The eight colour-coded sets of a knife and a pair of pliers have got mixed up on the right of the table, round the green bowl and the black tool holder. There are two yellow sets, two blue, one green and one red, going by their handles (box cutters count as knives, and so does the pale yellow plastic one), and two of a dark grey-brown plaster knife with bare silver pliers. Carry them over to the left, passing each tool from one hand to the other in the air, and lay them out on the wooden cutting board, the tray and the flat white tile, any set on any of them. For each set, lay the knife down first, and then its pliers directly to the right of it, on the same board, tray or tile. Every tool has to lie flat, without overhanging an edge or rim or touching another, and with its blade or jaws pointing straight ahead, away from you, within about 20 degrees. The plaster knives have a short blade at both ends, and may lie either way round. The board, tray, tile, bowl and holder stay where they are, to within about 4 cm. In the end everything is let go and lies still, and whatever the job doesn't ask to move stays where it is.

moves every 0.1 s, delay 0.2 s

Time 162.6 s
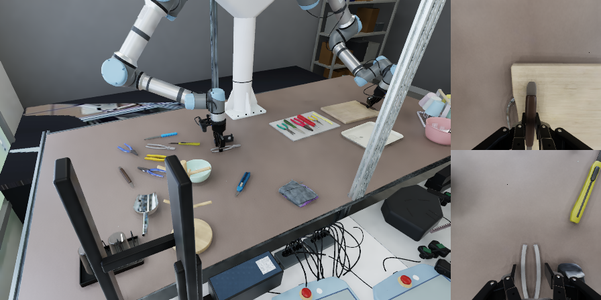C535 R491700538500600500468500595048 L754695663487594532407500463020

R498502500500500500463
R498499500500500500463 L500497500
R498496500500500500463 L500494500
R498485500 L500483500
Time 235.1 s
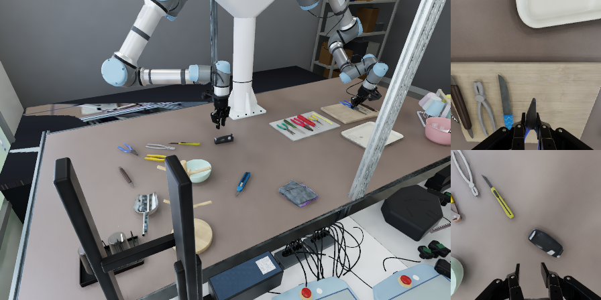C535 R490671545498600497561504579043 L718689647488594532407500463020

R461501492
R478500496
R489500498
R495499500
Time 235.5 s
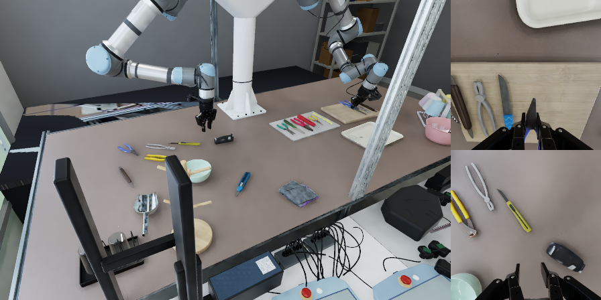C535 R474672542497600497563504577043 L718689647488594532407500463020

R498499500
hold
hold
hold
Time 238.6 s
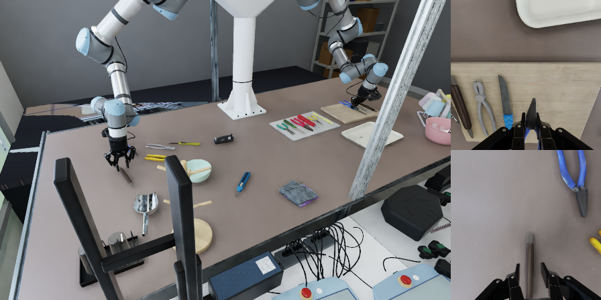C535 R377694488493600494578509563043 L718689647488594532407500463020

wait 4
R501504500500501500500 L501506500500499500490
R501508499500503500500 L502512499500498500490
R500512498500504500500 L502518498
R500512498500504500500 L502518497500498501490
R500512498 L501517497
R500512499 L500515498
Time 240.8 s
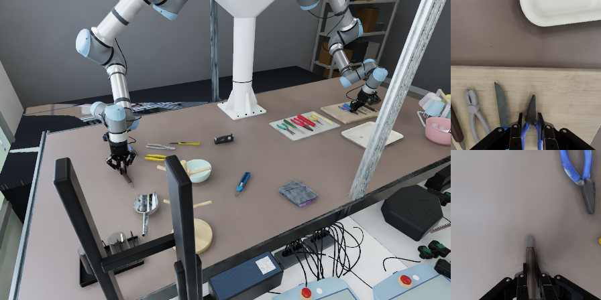C535 R377700487493600495580509560018 L719696647486594531408500461030

R503463502 L497467498500500500512
R506455504 L494464497500500500512
R507461505 L494470497500500500512
R508469505 L495478497500500500512
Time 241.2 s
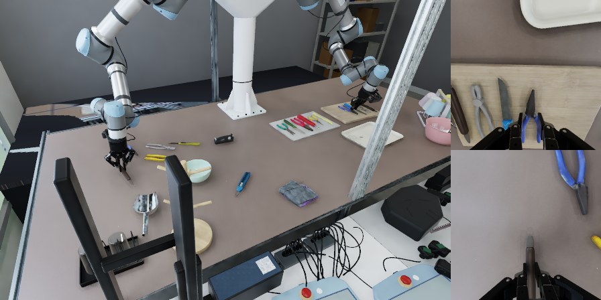C535 R377694487493600495580509560018 L718691646487594532408500461030

R507477505 L496484498
R507484504 L497489498
R506488504 L498492498
R505490503 L498493499
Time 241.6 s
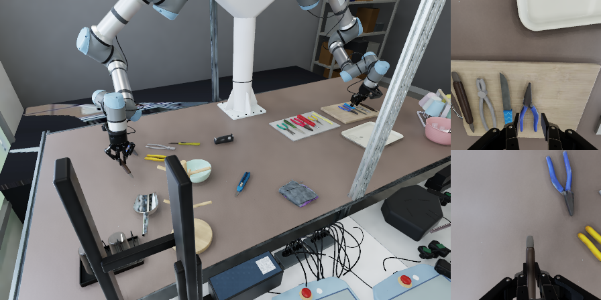C535 R379686488493600495580509560018 L717685646487594532408500461042

R504492503 L498494499
R504493503 L498495499
R504494503 L499496499
R503494502 L499496499
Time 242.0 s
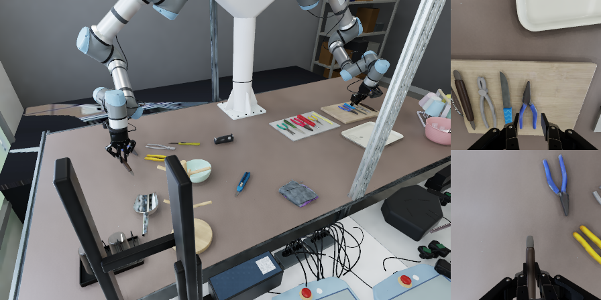C535 R380684489493600495580509560018 L717683646487594532408500461042

R503495502 L499496499
R503495502 L499496499
R503495502 L499497499
R502496502 L499497499
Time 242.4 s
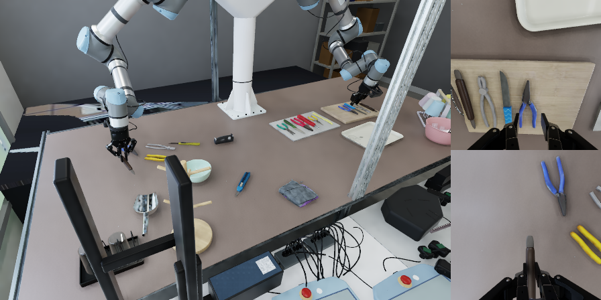C535 R381683490493600495580509560018 L716682646487594532408500461042

R502496502 L499497499
R502496502 L499497499
R502496502 L499497499
R502496501 L499497499
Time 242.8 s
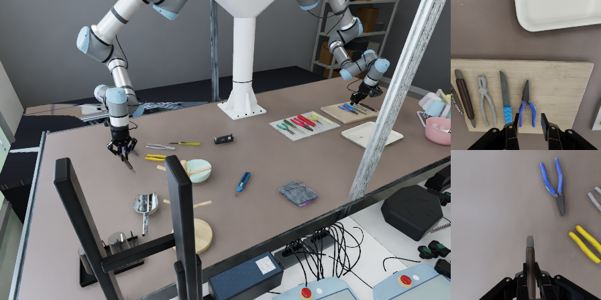C535 R382682490493600495580509560018 L716682646487594532408500461042

R502496501 L499497499
R502496501 L499497499
R502496502 L499497499
R502497502 L500497499
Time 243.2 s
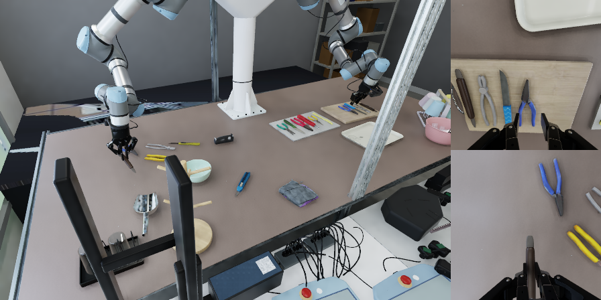C535 R382681490493600495580509560018 L716681646487594532408500461042

R502497501 L500498499
R501498501
hold
hold
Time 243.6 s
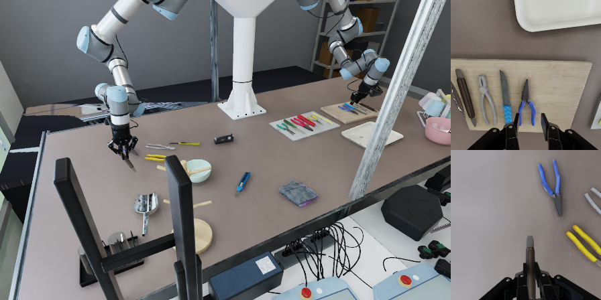C535 R383680491493600495580509560018 L716681646487594532408500461042

hold
R507499498
R527499492500498501490
R559499484500496503490
R600500478500494504490
R643500479499491505490
R623500484499493504490
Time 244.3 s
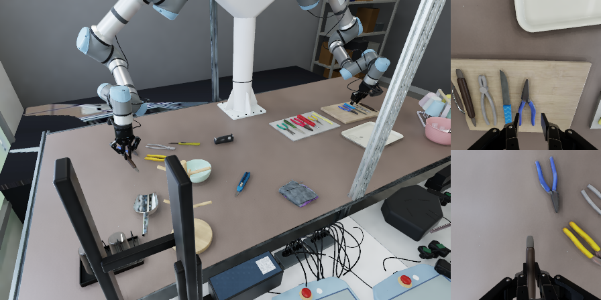C535 R388680489493600495579509561018 L716681645487594532408500461042

R654500496499491504490
R617500502500493503490
R653498518500491503490
R619498518500493502490
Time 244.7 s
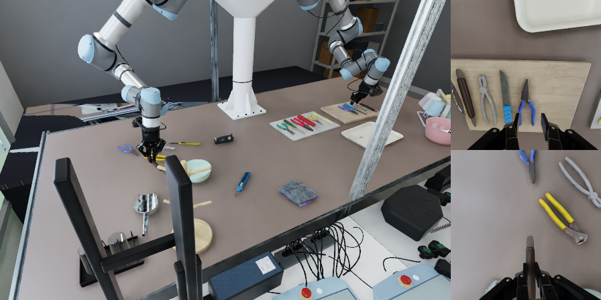C535 R420680484489599494575512565018 L716681645487594532408500461042

R659495541499491502490
R624496537499493502490
R661491565499491501490
R625492556500493501490
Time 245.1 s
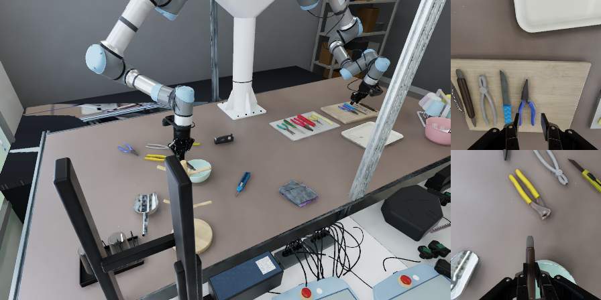C535 R452679488488599493570514570018 L716681645487594532408500461042

R593494545500494500490
R620487573500492500490
R592489560500494500490
R630478599500492499490
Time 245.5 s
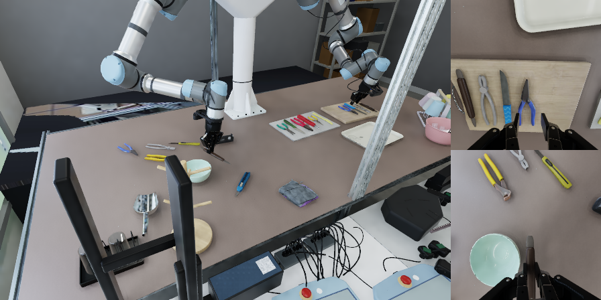C535 R483678500487599492565515574018 L716681645487594532408500461042

R602481582500493499490
R577485565500495499490
R594474595501493498490
R572479576501495498490
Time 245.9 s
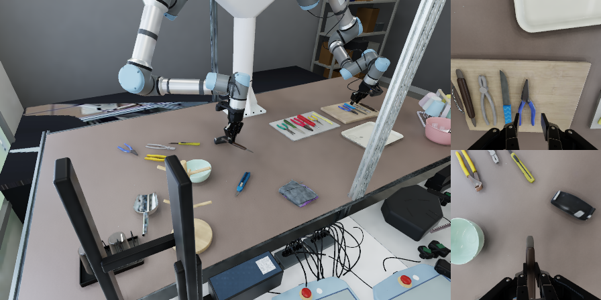C535 R510674518488599491561514578018 L716681645487594532408500461042

R596464615502493497490
R574470593502495497490
R585457622502493496490
R562465595502495497490
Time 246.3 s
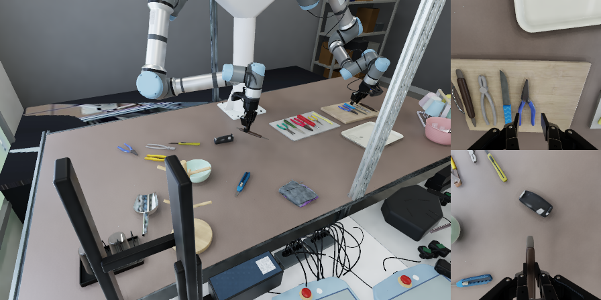C535 R530668538490599491557513581018 L716681645487594532408500461042

R566453616503494496490
R548463588502496497490
R548454602503495497490
R544450604503495496490
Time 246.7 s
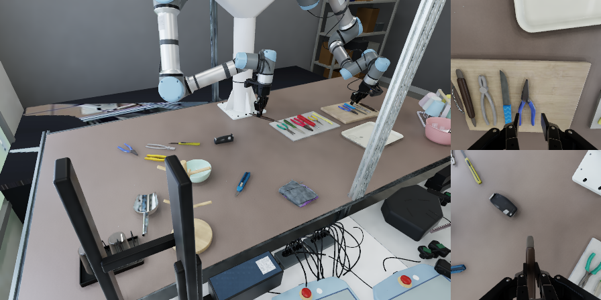C535 R547659563493600493554510584018 L716681645487594532408500461042

R539449601503495496490
R530456583503496497490
R519469557502498498490
R511481534
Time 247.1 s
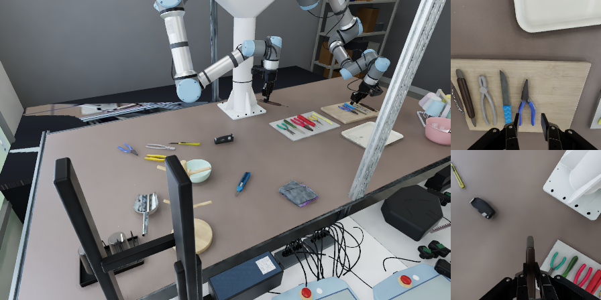C535 R558648587496600495550506586018 L716681645487594532408500461042

R505490518
R503495509
R502497505
R501498503
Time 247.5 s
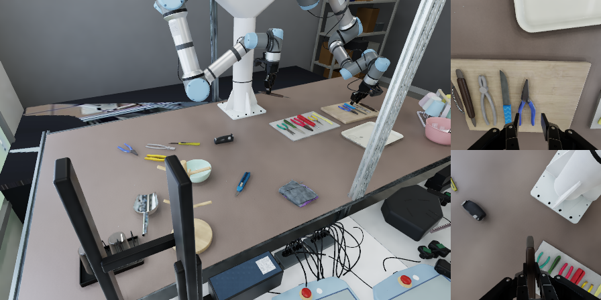C535 R562643597497600496549505587018 L716681645487594532408500461042

R501499502
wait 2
L497499497
L489498487500498499500
L475495472499496499500
L458491455499493498500
L439486438498491497500
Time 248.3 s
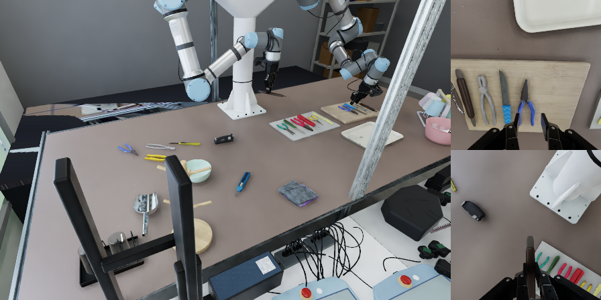C535 R562642598497600496549504587018 L715681645487594532408500460042

L419481424498489497500
L399475413497486497500
L417478431498489498500
L403473428498487498500
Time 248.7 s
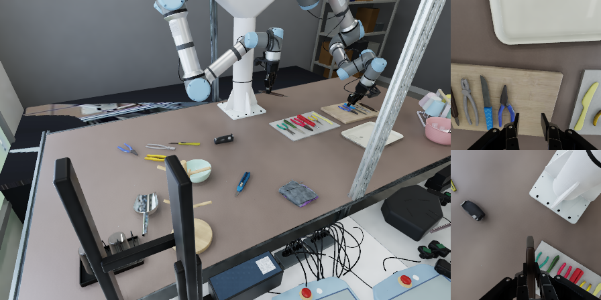C535 R562642598497600496549504587018 L702678631486595530411502454042

L389467428498486498500
L408472443498488499500
L391464440498486499500
L376457441498484500500
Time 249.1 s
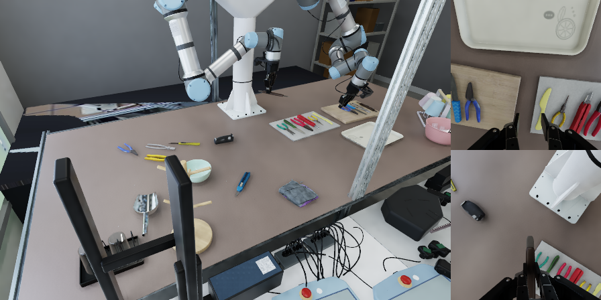C535 R562642598497600496549504587018 L679672614485595527417503445042

L399464454499487500500
L383455454499486501500
L373448458499484501500
L397457469499487501500
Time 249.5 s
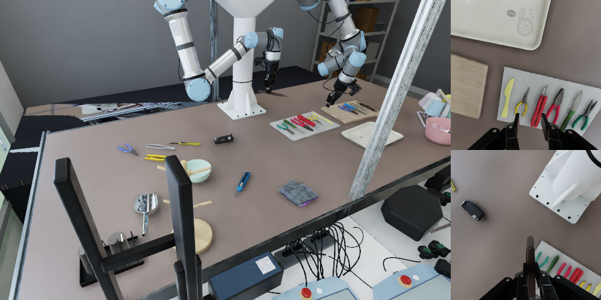C535 R562642598497600496549504587018 L653664600483596523424502435042

L386449472500486502500
L382443477500485502500
L406454484500488502500
L400448487500487503500
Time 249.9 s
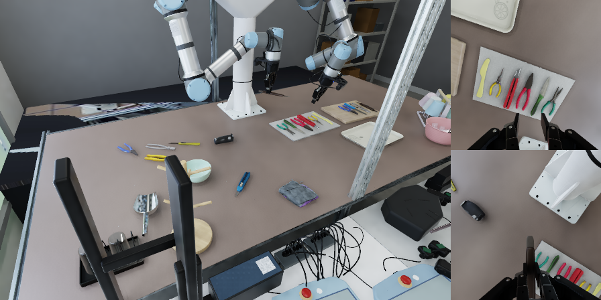C535 R562642598497600496549504587018 L626653592480596521432502426042

L401446492501487503500
L401443496501486504500
L407444499502487504500
L422451502502489503500
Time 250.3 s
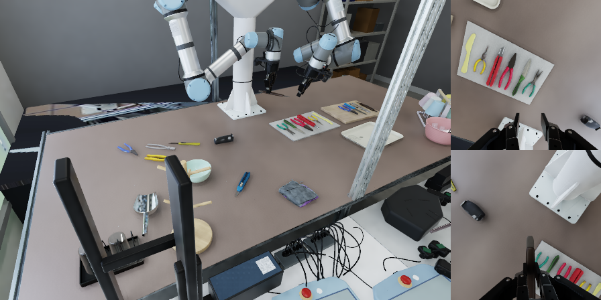C535 R562642598497600496549504587018 L602641589475595519441501419042

L442462503501492503500
L462474503501495502500
L478484502500497501500
L488491501
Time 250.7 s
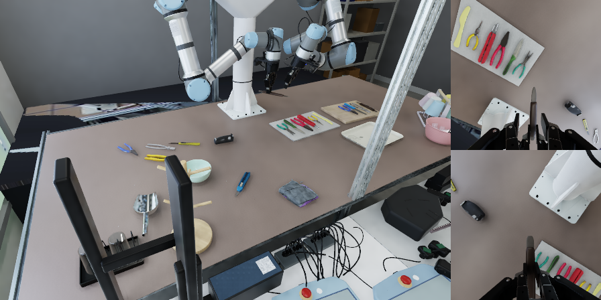C535 R562642598497600496549504587018 L582629589471594518449500414042

L493495501
L496497500
L498498500
L498498500
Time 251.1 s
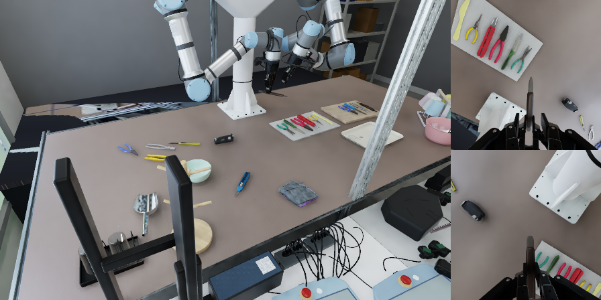C535 R562642598497600496549504587018 L579627589470594517451500413042

L499498500
L499498500
hold
hold
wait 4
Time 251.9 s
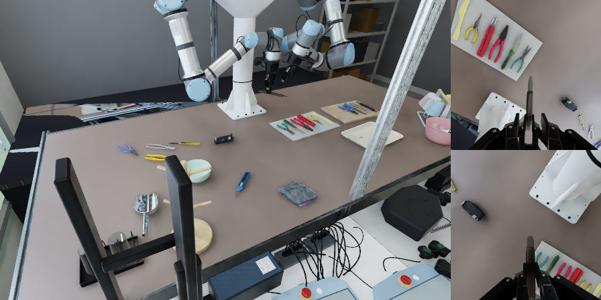C535 R562642598497600496549504587018 L578626589470594517451500413042

R504487498500499499490
R509475495
R513463493500498499490
R517455492
R516455492
R515457493
R512466494
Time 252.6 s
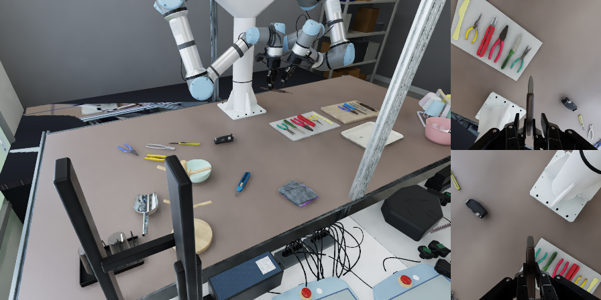C535 R565635596498600496548504587018 L578626589470594517451500413042

R509474496
R506483498
R503490499
R502495500
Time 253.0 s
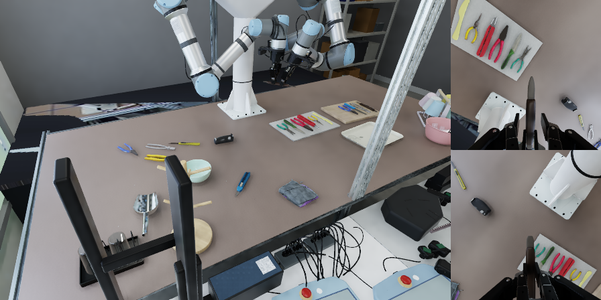C535 R568626595498600496548504588018 L578626589470594517451500413042

R501497500
hold
hold
L500500500500500500460
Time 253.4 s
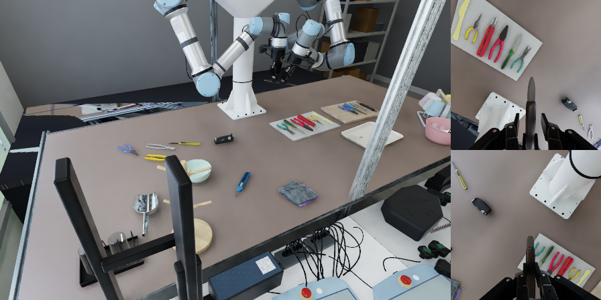C535 R568625595498600496548504588018 L578626589470594517451500413042

L500500500500500500460
L500500500500500500460
hold
L500500500500500500470
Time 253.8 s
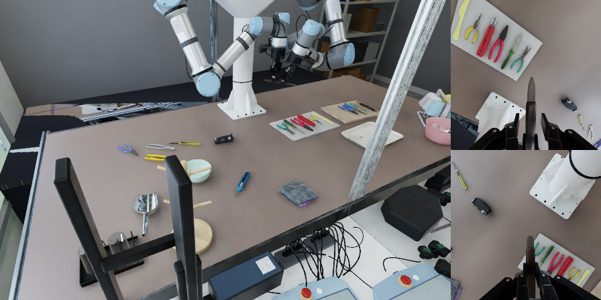C535 R568624595498600496548504588018 L578626589470594517451500413036

L500500500500500500481
L500500500500500500481
R500500500500499500517 L500500500500500500481
R500500500500499500517
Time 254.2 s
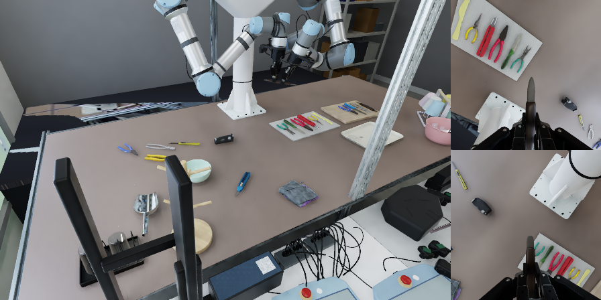C535 R568624595498600496548504588018 L578626589470594517451500413019

R500500500500499500517
R500500500500500500517
R500496500500500500508
R500493500
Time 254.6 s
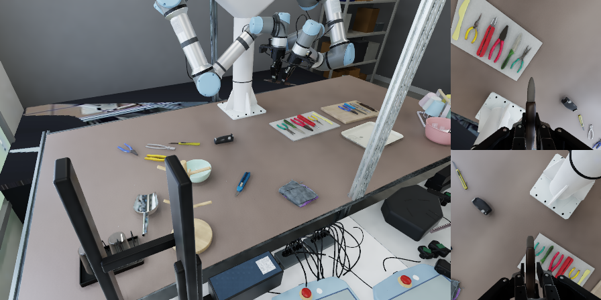C535 R568624595498600496547504588031 L578626589470594517451500413019

R500483500
R500474500
R500469500500500500527
R500466500500500500527
